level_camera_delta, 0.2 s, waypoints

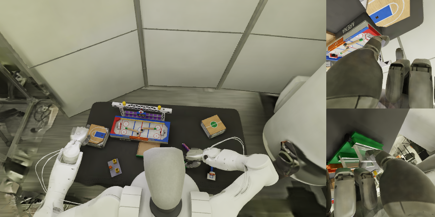R 164 1272 375, -41 87 -28, 61 3 -80, 2, tips -43 -85 190, -41 -92 190, -28 -73 99, -8 -77 94, 10 -84 84. L -444 1103 522, -10 86 49, -16 -50 85, 25, tips -49 76 194, -47 108 191, -28 77 99, -7 79 94, 11 85 83. Camera 1320, 2 84 54, 100 -2 0

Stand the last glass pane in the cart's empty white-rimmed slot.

R500503500500500500498t500500500i500500500 L500500500500500500502t500500500i500499500r500500500
